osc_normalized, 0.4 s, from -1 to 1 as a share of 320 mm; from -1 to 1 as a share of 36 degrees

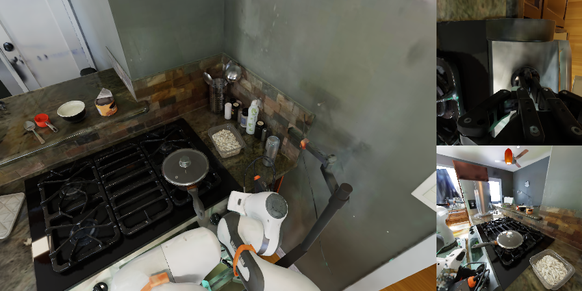R 156 -321 3, 51 -2 -86, -86 1 -51, 13. Camera -203 0 886, 57 -38 -73, -55 -84 0

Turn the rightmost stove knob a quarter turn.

[0.002, -0.001, 0.001, 0.008, -0.002, -0.002, -0.01]
